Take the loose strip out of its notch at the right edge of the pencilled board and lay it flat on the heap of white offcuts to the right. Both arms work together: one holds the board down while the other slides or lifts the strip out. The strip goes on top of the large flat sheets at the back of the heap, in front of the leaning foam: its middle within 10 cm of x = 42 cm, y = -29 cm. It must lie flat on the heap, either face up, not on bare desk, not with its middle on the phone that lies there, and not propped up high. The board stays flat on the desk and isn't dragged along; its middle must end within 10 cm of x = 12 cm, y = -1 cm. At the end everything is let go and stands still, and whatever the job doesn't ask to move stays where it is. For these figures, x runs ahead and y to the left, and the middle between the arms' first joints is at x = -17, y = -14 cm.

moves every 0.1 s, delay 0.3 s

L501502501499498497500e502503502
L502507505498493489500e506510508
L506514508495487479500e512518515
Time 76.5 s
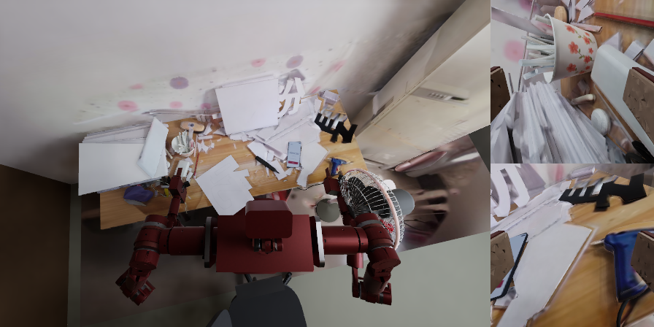C573 R617789327502537593595529486074e617764187 L410791326501540592504592460074e370757201

L515521510492482471500e518525523
L527527509489480466500e522529531
L540530507485480463500e526531537
L552530503482481463500e528529542
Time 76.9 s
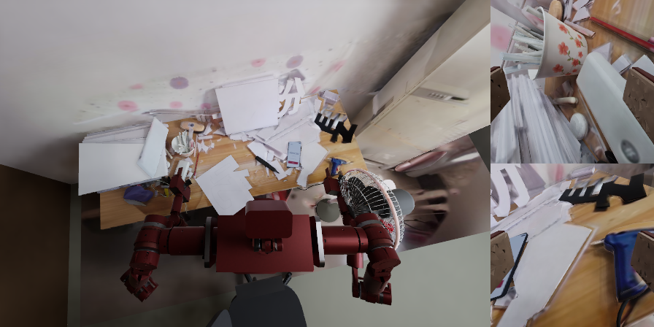C573 R617789327502537593595529486074e617764187 L415798329497549587544579457074e376764208

L562527498481483466500e529526545
L566521493480487471500e528521546
L563515489481491477500e526516543
L555508487483494483500e523511538
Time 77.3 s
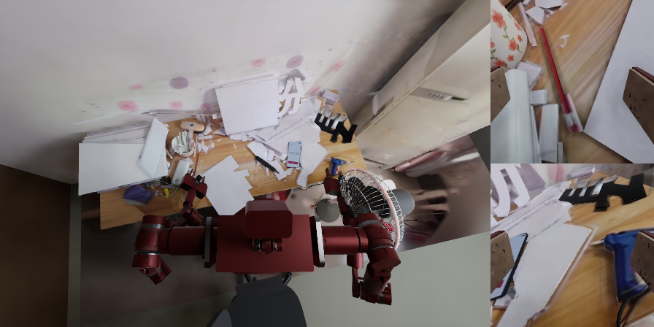C573 R617789327502537593595529486074e617764187 L438811328507571570586531460074e386774224

L542504488487496489500e518507530
L524501493492498494500e511504519
L507500499497500498500e504501507
L501499501
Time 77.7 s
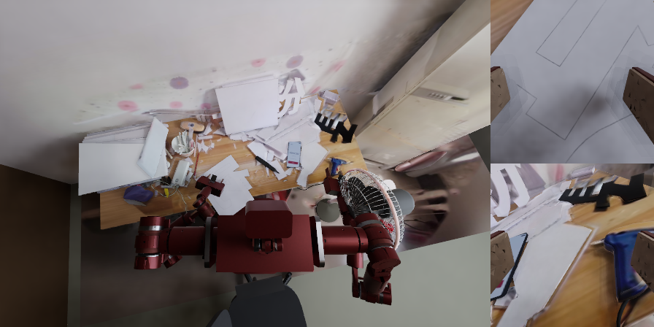C573 R617789327502537593595529486074e617764187 L458815322519582554594501465074e394779236

hold
hold
hold
R495502501499499501500e499502502
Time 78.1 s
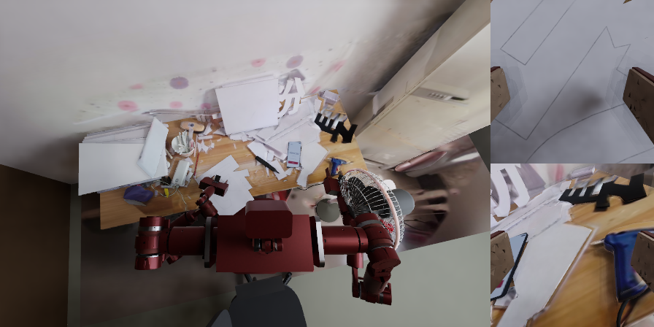C573 R617789327502537593595529486074e617764188 L459815322520583552594500465074e396780239

R479509505498497505500e495507508
R457518510495495510500e490514516
R434523514492492514500e485521525
R412523516491487516500e481525534
R392519515490483517500e478526542
R378512509488480516500e475526549
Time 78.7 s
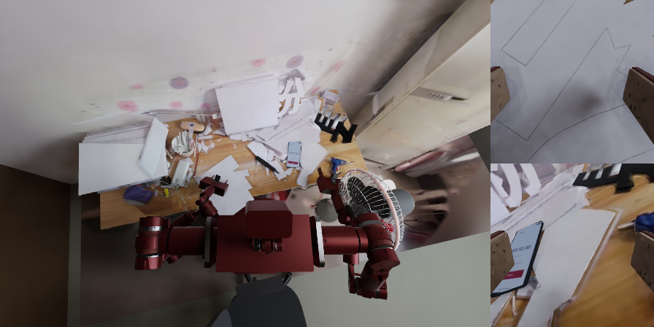C573 R600796330489543589591541491074e613769195 L459815322520583552594500465074e396780239

R366505500487476513500e473524557
R365497487488472508500e473519562
R371493474488470503500e472514567
R386494464489470496500e472508570
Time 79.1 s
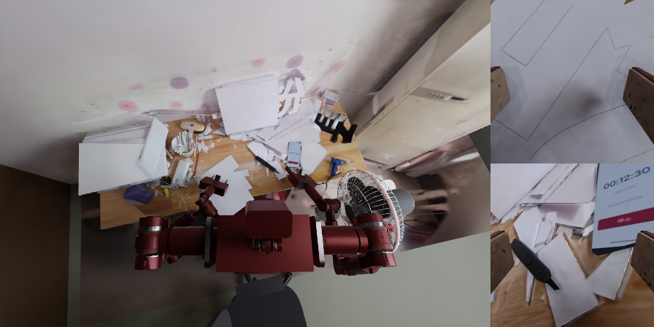C573 R541802332449553568578562510074e602780218 L459815322520583552594500465074e396780239

R407499458492471488500e473501571
R433505457496473482500e475494569
R459512463499477477500e477488566
R482517474502482473500e478483562
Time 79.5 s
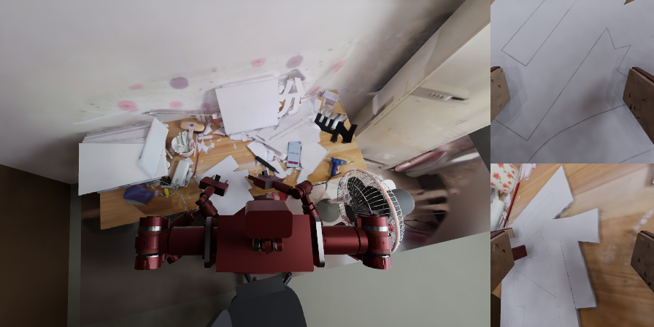C573 R497802316433568532575558533074e591782246 L459815322520583552594500465074e396780239

R501517489506487471500e480479556
R514515501508492472500e482478548
R521510509509495476500e486479539
R522506514509498480500e489481531
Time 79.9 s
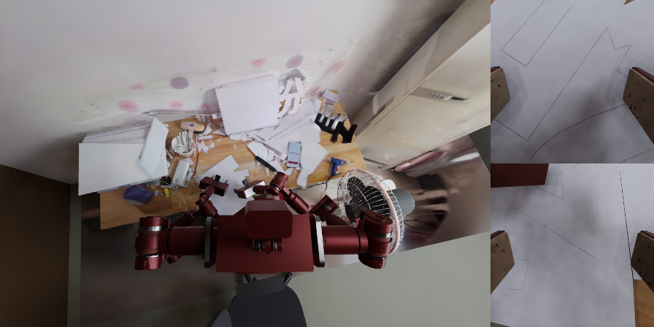C573 R491810306460589521581525553074e583776270 L459815322520583552594500465074e396780239

R518502514507500485500e491485522
R511500509504500491500e495491512
R504500503502500497500e498496505
hold
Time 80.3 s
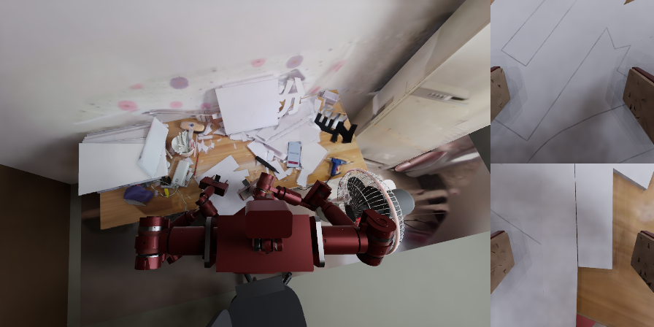C573 R499812311482594529583498556074e579770281 L459815322520583552594500465074e396780239

hold
hold
hold
R500502502500500500476 L500501498
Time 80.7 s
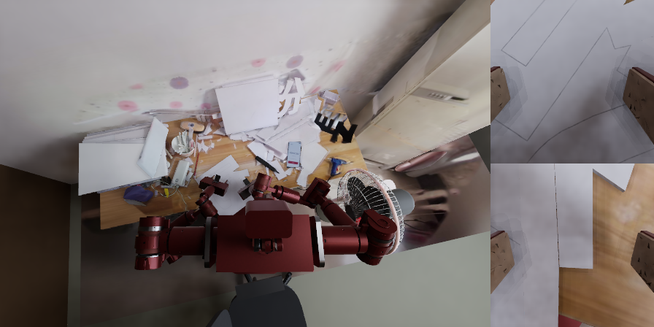C573 R500812311485594531583495556074e578768284 L459815322520583552594500465074e396780239

R501503503500500500476 L499502497
R501502502500500500492 L499501498
R500503501e498505490 L500501499
R500504501e498506487 L500502499e505501493
R501504500 L500502499e506501492
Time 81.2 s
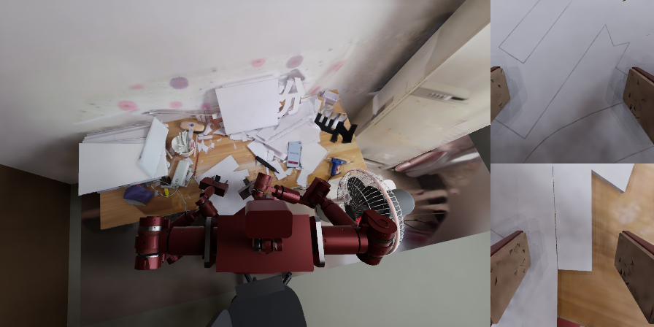C573 R500813312485594531583495556051e578769283 L460815321520583552594499465074e396780238

R500503501 L500502499
R500503501 L500502499
R500503500 L500502499
R500502500e498504491
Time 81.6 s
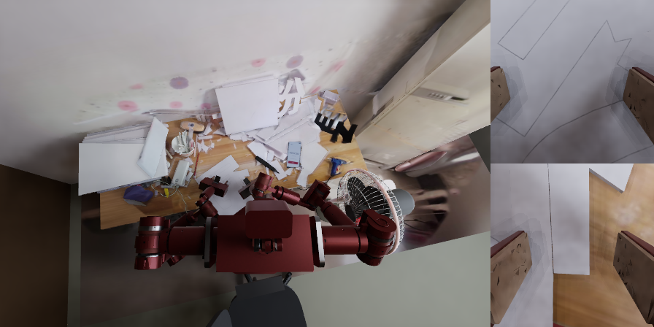C573 R500814313485594531583495556051e578770280 L459816321520583552594499465074e397780236

R501502500e498504490 L500501500
R500503499 L500502500e505501494
R500503500 L500502499e506501493
R500502501
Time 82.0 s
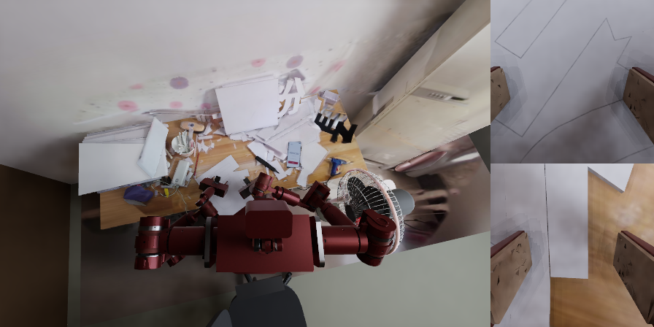C573 R501815313485594531583495556051e578771279 L459816321520583552594500465074e397780235

R500502500 L500502499
L500502499
R500501500 L500502499
R500501500e498503493 L499502499
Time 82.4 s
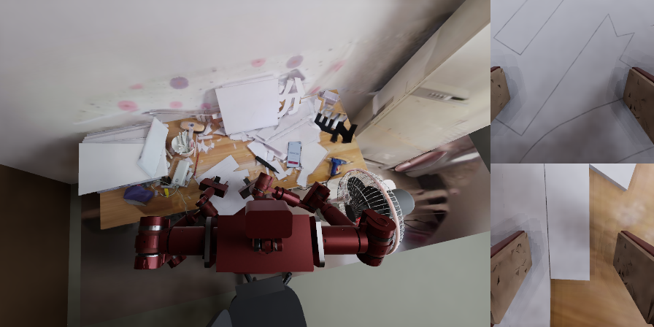C573 R500816313485594531583495556051e577771278 L459817320520583552594499465074e398780234

R500502500e498503492 L499503499
L500502499e506500493
Le506501494
hold
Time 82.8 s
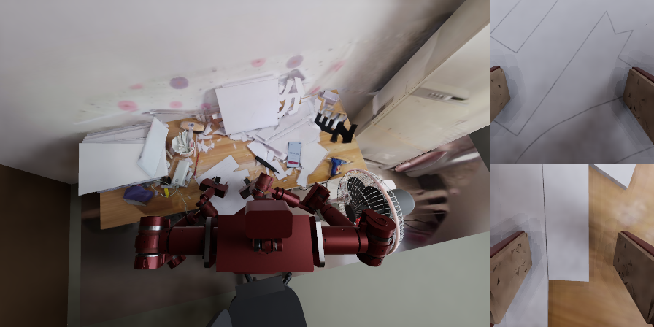C573 R501817313485594531583495556051e577772276 L459817320520583553594500465074e398780233

hold
hold
R499501500
R499501501
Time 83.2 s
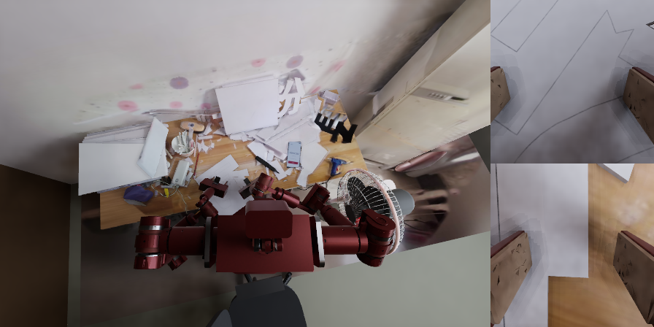C573 R500817313485594531583495556051e577772276 L459817320520582553594500465074e399780232

R499501501500499500500
R499501501
R499502500
R499503500 Le506501495
R500500500
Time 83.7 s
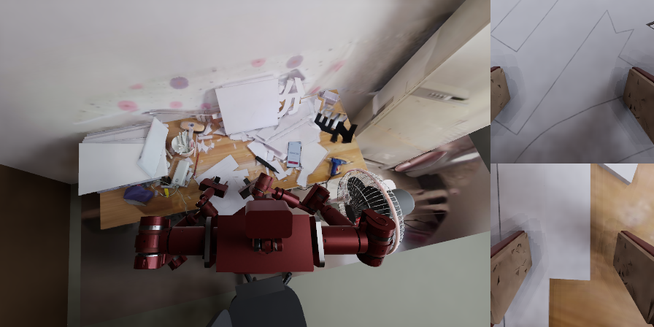C573 R500817313485594531582495557051e577772276 L459817320520582553594500465074e399780231

R500500500
hold
hold
R500501499
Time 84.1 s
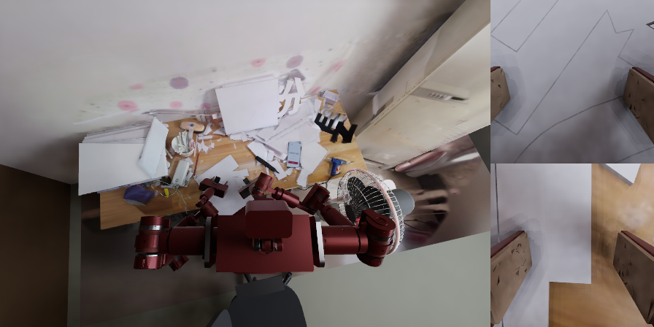C573 R500818314485594531582495556051e577772276 L459817320520582553594500465074e400780230

R501502499 L500501500
R504502495
R507501490
R507501490
R507501490
R508501489e505507487
R508501489e504507486
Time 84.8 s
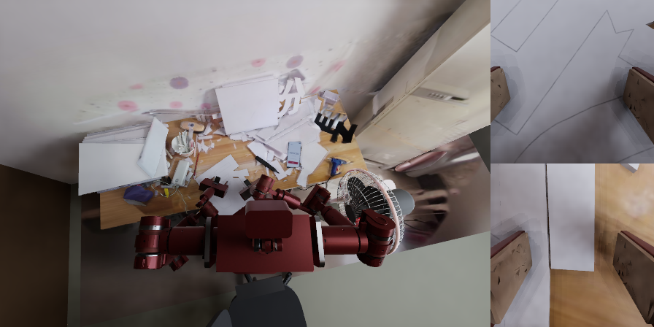C573 R502818310484594531582495557050e579774273 L459817321520582553594500465074e400780230

R505496493
R502491497 Le506500495
R502493493499500500500 Le507500495
R502498488498500499500
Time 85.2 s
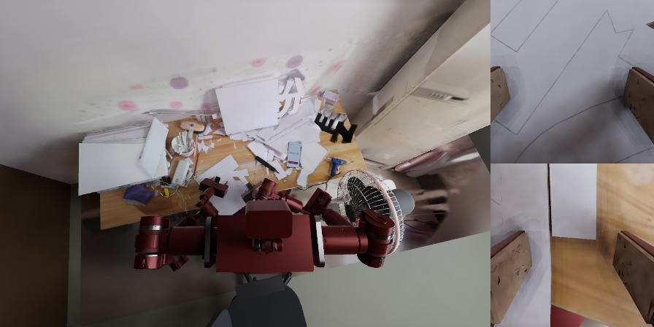C573 R505817306485594531582495557050e580776270 L459817321520582553594500465074e401780230

R502500486497500499500
R502500485497500499500
R503500485497500499500
R502500486497500499500
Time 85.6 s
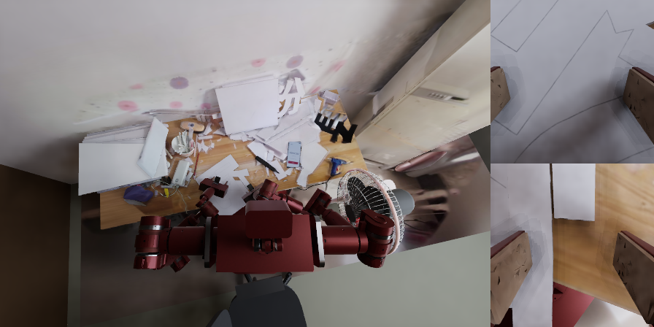C573 R506816303486595528582495557050e580776269 L459817321520582553594500465074e402780229

R502501487
R502502488498500500500
R502502489497500499500 Le506500495
R501502490 Le507500495
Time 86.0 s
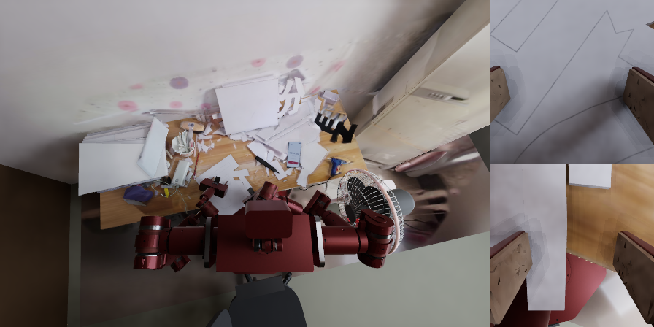C573 R506816297487596525582497557050e579777267 L459817321520582553594500465074e403780229

R501501491498500500500e498502490
R502501492e498502490
R501501493499501499500
R501501493
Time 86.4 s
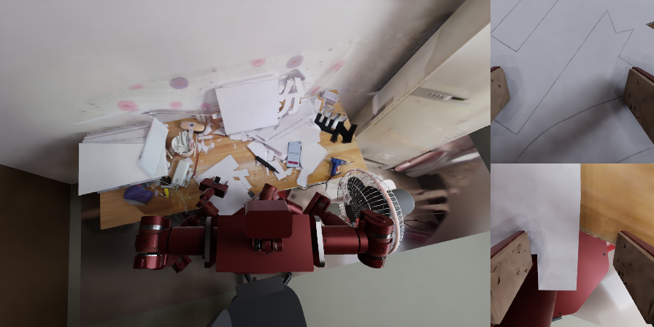C573 R507817292488597521582498557050e579777265 L459817321520582553594500465074e404780228

R501501494499500500500
R501501495
R501501495498500500500
R501502496497500499500 Le506500496
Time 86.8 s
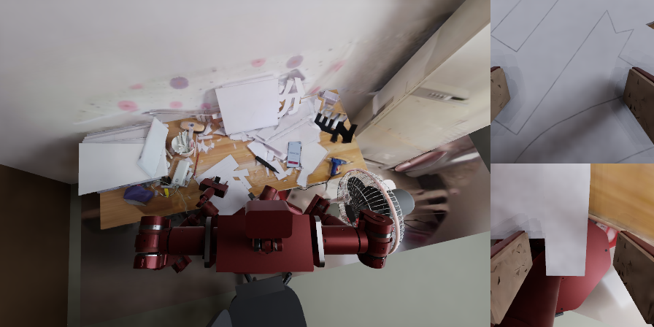C573 R507817290488597520582498557050e579778262 L459817321520582553594500465074e404780227

R501503497497500499500 Le507500495
R501503498497500499500
R501502498
R501502499498500499500
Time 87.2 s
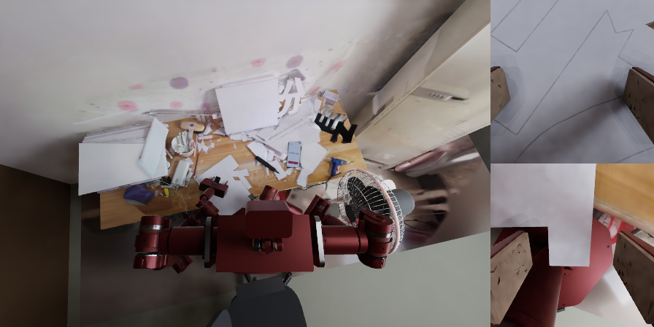C573 R508818288489598516582500557050e578778262 L459817321520582553594500465074e405780227

R500502499
R500502499
R500502500
R500503500
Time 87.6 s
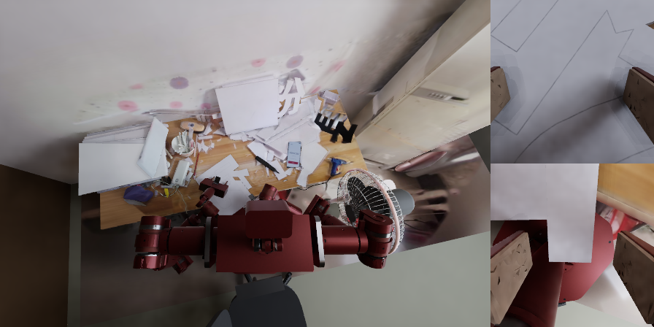C573 R508818287490599514582500557050e578778262 L459817321520582553594500465074e405780226

R500503500 Le506500496
R500503500 Le506500496
R500503500
R500503500
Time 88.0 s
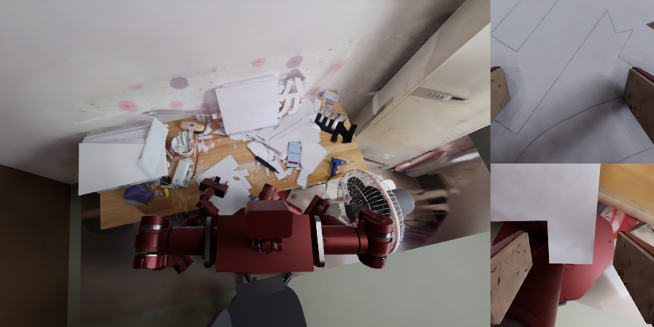C573 R508819288490599514582500557050e578778262 L459817321520582553594500465074e406780226

R500502500
R500502499
R500502500
hold
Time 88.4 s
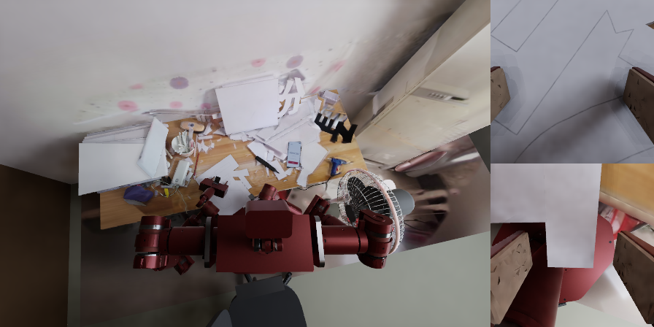C573 R508820288490599514582500557050e578778262 L459817321520582553594500465074e407780225

hold
hold
hold
R500502500500500500468
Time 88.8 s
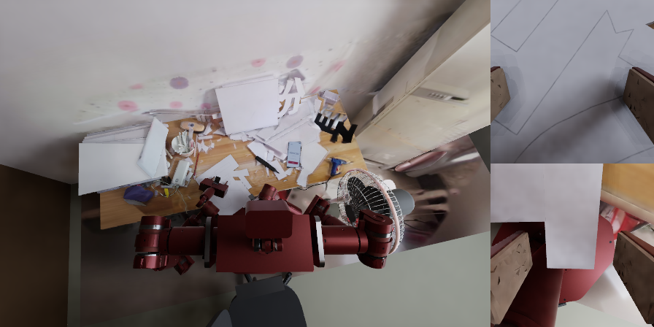C573 R508820288490599514582500557050e578778262 L459817321520582553594500465074e407780225

R500503500500500500468
R500502499500500500490
R500501500500500500493
R500501500500500500493
R500500500500500500493
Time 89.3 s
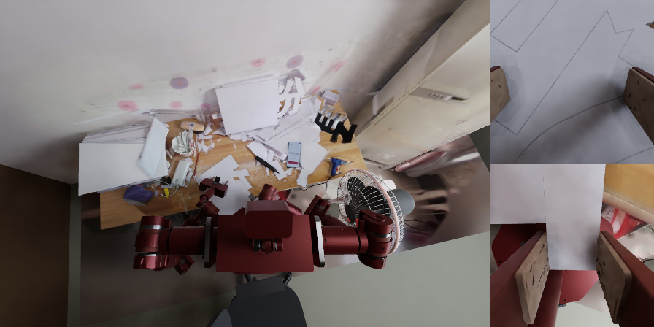C573 R508821288490599514582500557026e579778261 L459817321520582553594500465074e407780225

R500495500
R500490499
R502474503502507501490
R503461507503514502490
R506458515503517502490
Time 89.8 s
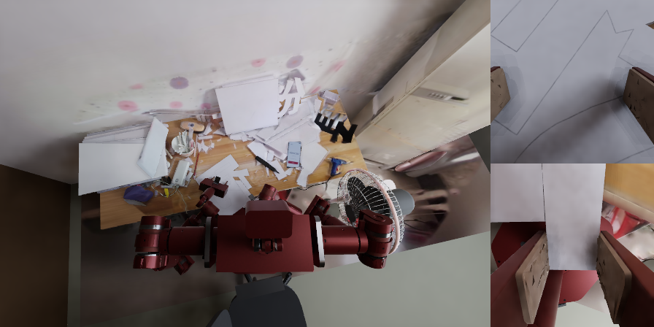C573 R508820287491599514582500557026e577777262 L459817321520582553594500465074e407780225

R509459522504518502490
R510465525504518502490e490488521
R510470524504518501490e492488523
R506483515503510500490
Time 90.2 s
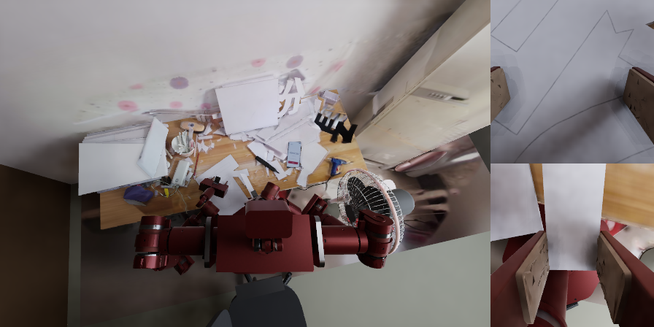C573 R512801295493597522595500532026e573774266 L459817321520582553594500465074e407780225

R501495504
hold
hold
R500501506500501500490e501499502
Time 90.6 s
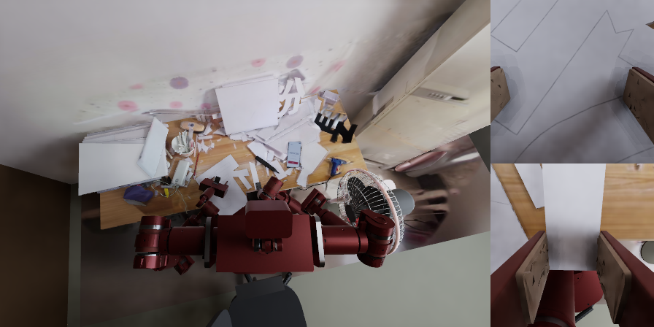C573 R514795300495597526598500520026e570771271 L459817321520582553594500465074e407780225

R502505521499505500490e502498507
R506511541499511500490e503496513
R512515559500515500490e504493518
R518518570500517499490e505491523
R526520577499520499490e506488527
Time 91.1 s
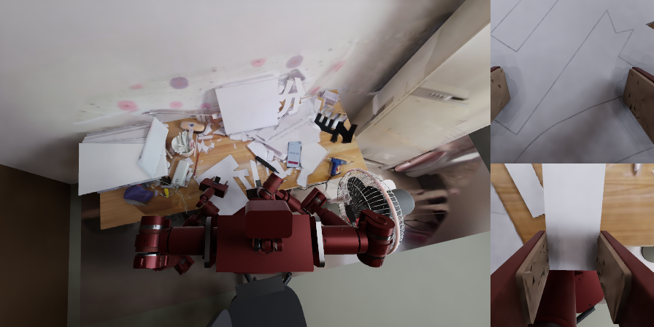C573 R516798312498597525600500509026e571769275 L459817321520582553594500465074e407780225

R532520578499520500490e506486528
R537521574499519500490e507485527
R538520565499518501490e507485526
R536518554499516501490e507485523
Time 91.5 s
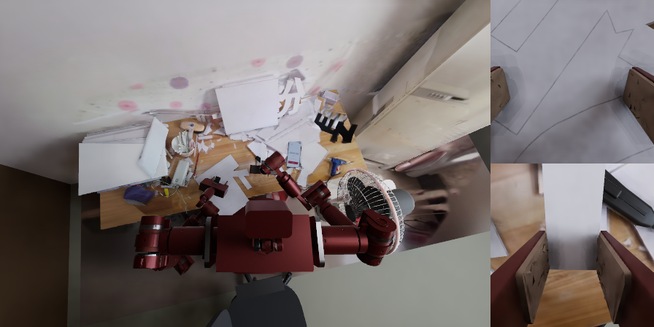C573 R525806340505597523599499484026e573765283 L459817321520582553594500465074e407780225

R532516542499513501490e506486519
R523512529499509501490e505489514
R514507516499505500490e503493509
R505502506e501497503
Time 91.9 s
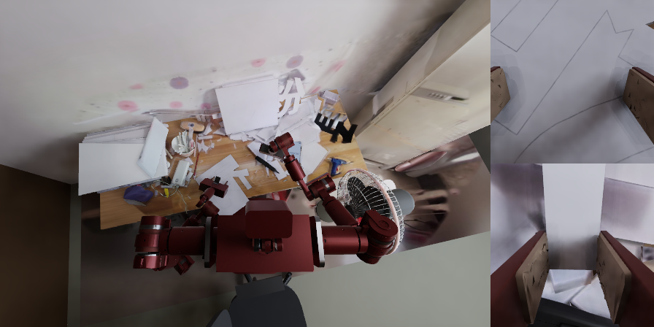C573 R540814363509598520592500462026e576760292 L459817321520582553594500465074e407780225

hold
hold
hold
hold
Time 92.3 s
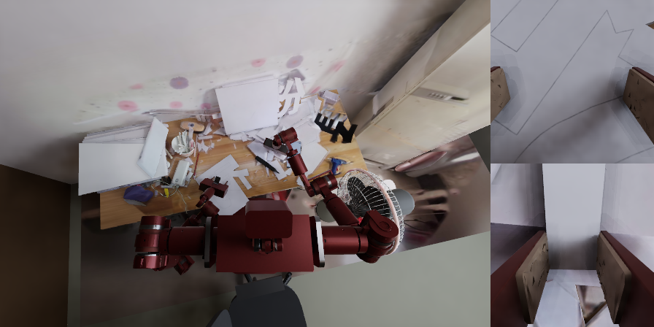C573 R544816367510598519591499458026e577758296 L459817321520582553594500465074e407780225

R500501500
R500502500
R500503500
R500502500
R500502500
R500503500
R500503500e506501503
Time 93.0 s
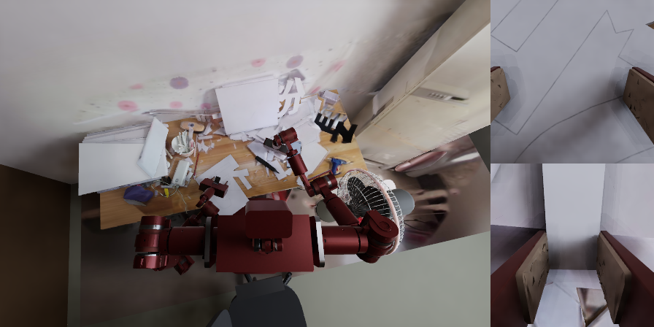C573 R544817367509598519591499458026e577758296 L459817321520582553594500465074e407780225

R500502500e507501503
R501502501
R500503501
R500503500
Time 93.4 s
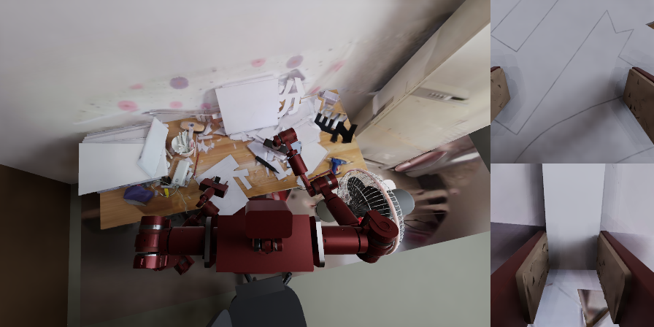C573 R543818367509598518591499458026e578758296 L459817321520582553594500465074e407780225

R500502500
R500500500
R500500500
hold
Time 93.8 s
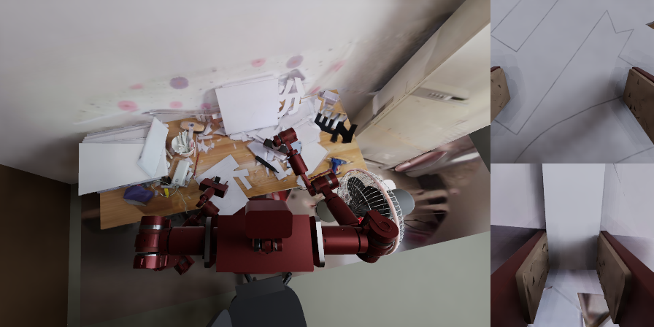C573 R543819367509598519591500458026e578758296 L459817321520582553594500465074e407780225

hold
R500500500500500500518
R500500500500500500518
R500500500500500500507
hold
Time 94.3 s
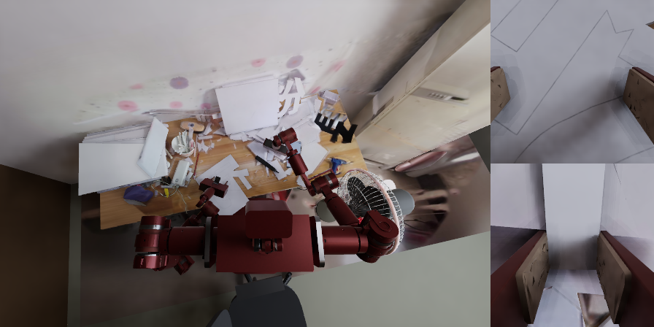C573 R544818368509598519591499458040e578758296 L459817321520582553594500465074e407780225

R500489500502500499500
R500478500504500499500
R499464497510500496500
R498451495515500493500
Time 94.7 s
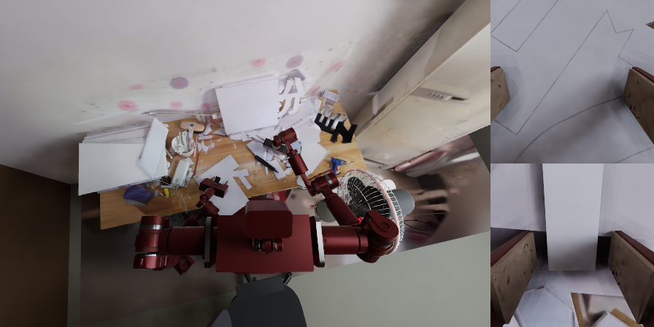C573 R543815368510597521591500458044e578758295 L459817321520582553594500465074e407780225

R496452493516500492500e503505497
R497455493517500492500e503502501
R498474496510499495500
R500494499
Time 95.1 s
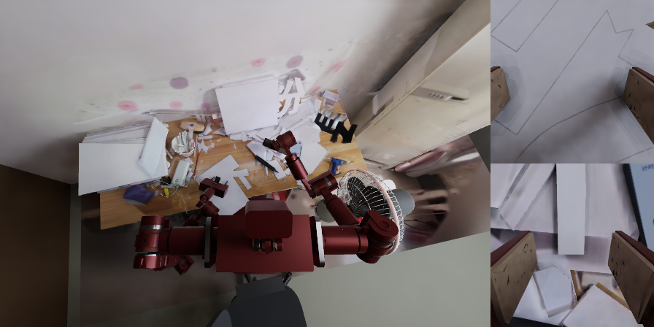C573 R542797365519589541590500457044e578760294 L459817321520582553594500465074e407780225

hold
hold
hold
L500491500
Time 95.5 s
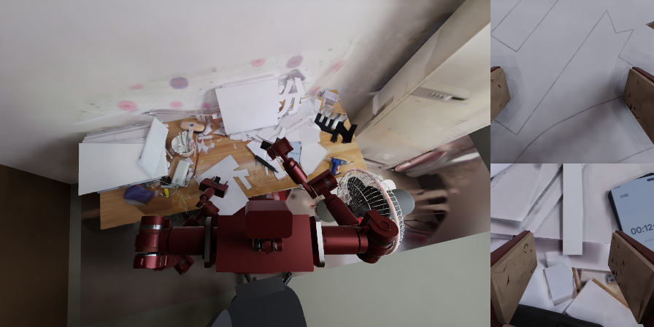C573 R542792365521586546591500458044e579761294 L459817321520582553594500465074e407781226

L500481500
L496471501
L492466501
L495480501
L499494501
hold
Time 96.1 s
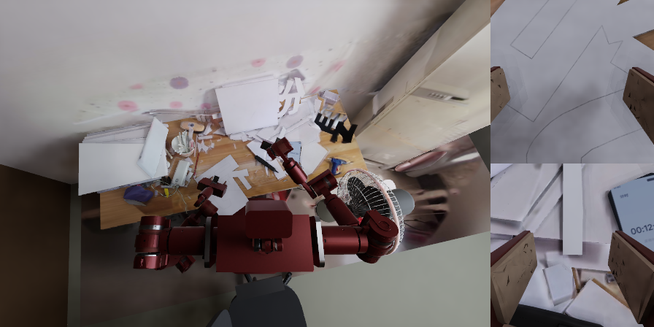C573 R542792365521586546591500458044e579761294 L457808320520583552594500465074e409781228

hold
hold
hold
hold
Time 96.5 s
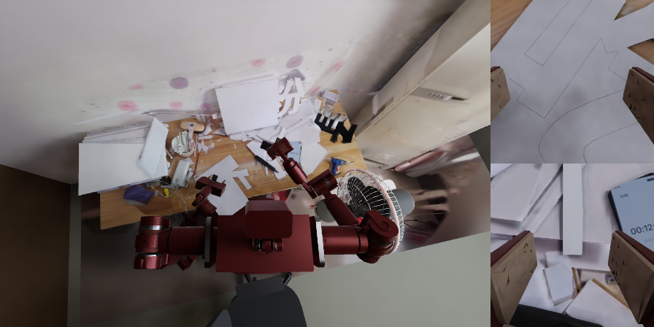C573 R542792365521586546591500458044e579761294 L457806320520583553594500465074e409781230

hold
hold
hold
hold
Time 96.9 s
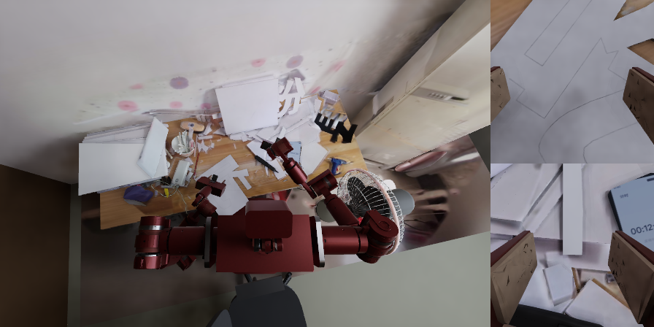C573 R542792365521586546591500458044e579761294 L457806320520583553594500465074e409781230

hold
hold
hold
hold
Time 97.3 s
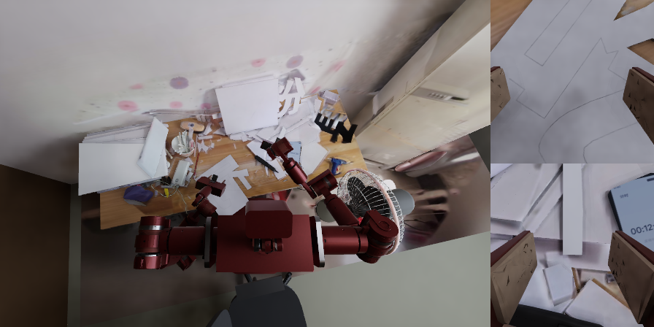C573 R542792365521586546591500458044e579761294 L457806320520583553594500465074e409781230

done
